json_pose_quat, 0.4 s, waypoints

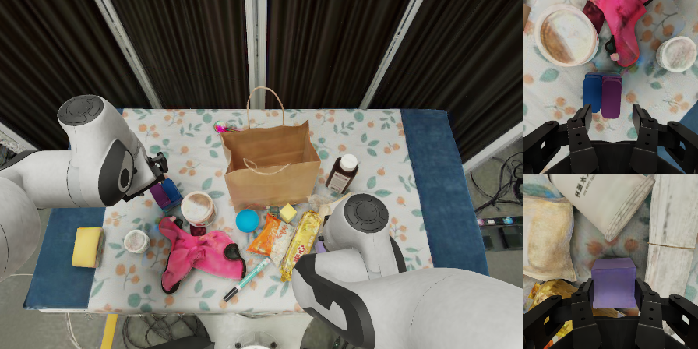R 356 -158 56, 0 0 -100, -97 -24 0, 44. L 460 303 129, 0 0 -100, -65 76 0, 48. Camera 196 -17 884, 39 6 -92, 10 -99 -2
{"right": {"position": [0.356, -0.158, 0.056], "rotation": [0.001, 0.788, -0.616, 0.001], "gripper": 0.044}, "left": {"position": [0.460, 0.303, 0.129], "rotation": [0.001, -0.349, 0.937, 0.002], "gripper": 0.048}}

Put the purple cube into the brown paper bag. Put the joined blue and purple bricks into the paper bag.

{"right": {"rotation": [0.001, 0.788, -0.616, 0.000], "gripper": 0.003}, "left": {"position": [0.461, 0.303, 0.081], "rotation": [0.000, -0.341, 0.940, -0.003]}}
